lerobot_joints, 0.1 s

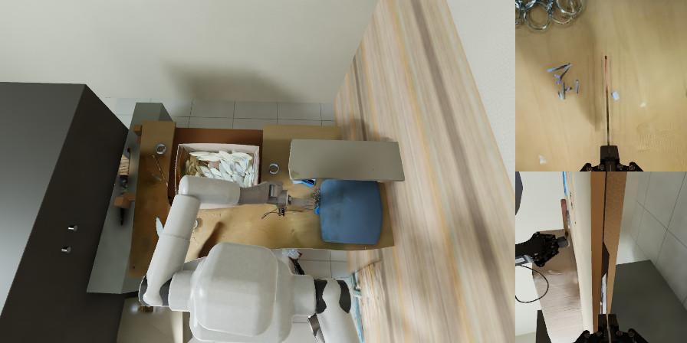R joints -69 20 -6 -94 93 1 54, 100 -203 -5, 92 34 -20, -21 -1 -98, 2. L joints -88 -9 119 -76 -77 49 -14, 334 -150 27, 0 -20 -98, -100 8 -2, 1. Camera 63 -46 1204, 36 2 -93, 4 -100 -1
{"right_j1.pos": -68.9, "right_j2.pos": 19.6, "right_j3.pos": -5.5, "right_j4.pos": -94.0, "right_j5.pos": 92.6, "right_j6.pos": 0.6, "right_j7.pos": 54.1, "right_grip.pos": 2, "left_j1.pos": -87.8, "left_j2.pos": -9.4, "left_j3.pos": 118.7, "left_j4.pos": -76.2, "left_j5.pos": -77.4, "left_j6.pos": 49.5, "left_j7.pos": -14.1, "left_grip.pos": 1}

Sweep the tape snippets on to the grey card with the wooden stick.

{"right_j1.pos": -68.9, "right_j2.pos": 19.6, "right_j3.pos": -5.5, "right_j4.pos": -94.0, "right_j5.pos": 92.6, "right_j6.pos": 0.6, "right_j7.pos": 54.1, "right_grip.pos": 0, "left_j1.pos": -87.4, "left_j2.pos": -9.8, "left_j3.pos": 118.4, "left_j4.pos": -73.3, "left_j5.pos": -73.7, "left_j6.pos": 49.3, "left_j7.pos": -17.5, "left_grip.pos": 0}
